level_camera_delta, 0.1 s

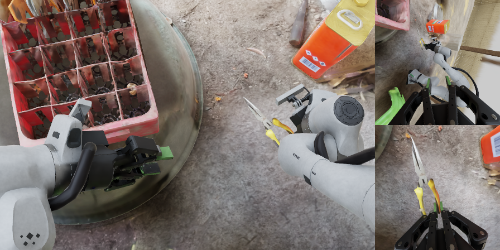R 388 1343 327, -6 100 6, 80 1 60, 11. L 7 904 173, 83 53 19, 43 -81 41, 46. Camera 1442, 6 96 26, 100 -6 0

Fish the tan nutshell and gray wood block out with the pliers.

R493442494496503497489 L500500500500500500501
